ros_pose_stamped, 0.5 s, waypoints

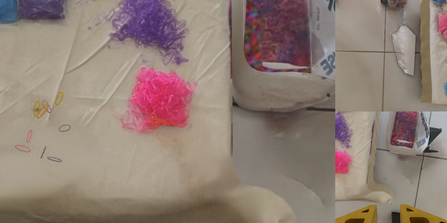R 264 -249 264, 35 2 -94, 12 -99 2, 14. L 270 351 306, 48 1 -88, -1 -100 -2, 93. Camera 54 2 790, 25 -13 -96, -1 -99 13
right_pose: {position: {x: 0.2645, y: -0.2490, z: 0.2644}, orientation: {x: -0.982, y: -0.064, z: -0.180, w: 0.000}}
right_gripper: {position: 0.0144}
left_pose: {position: {x: 0.2695, y: 0.3514, z: 0.3064}, orientation: {x: -0.969, y: 0.008, z: -0.247, w: 0.006}}
left_gripper: {position: 0.0930}

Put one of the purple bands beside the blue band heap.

right_pose: {position: {x: 0.2586, y: -0.0538, z: 0.1804}, orientation: {x: -0.999, y: -0.027, z: -0.039, w: 0.001}}
right_gripper: {position: 0.0139}
